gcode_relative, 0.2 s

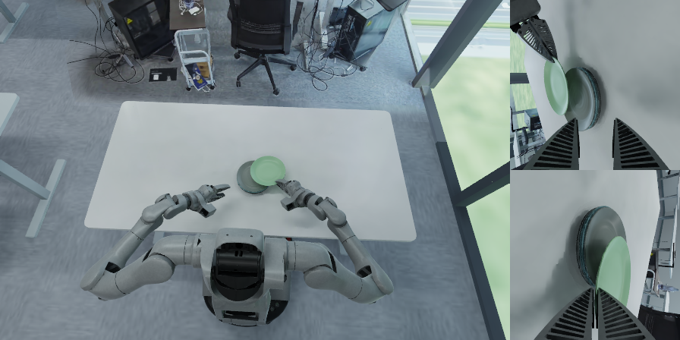R 454 -141 78, 61 53 -59, 45 37 81, 4. L 377 118 115, 52 -56 -65, -44 47 -76, 49. Camera -178 -42 1416, 46 1 -89, 5 -100 1

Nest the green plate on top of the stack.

T1 G91 G1 X-8.5 Y37.6 Z-3.9 A0.1 B0.2 C4.0 S0.0
T2 G91 G1 X0.0 Y0.0 Z0.0 A0.0 B0.0 C0.0 S50.5
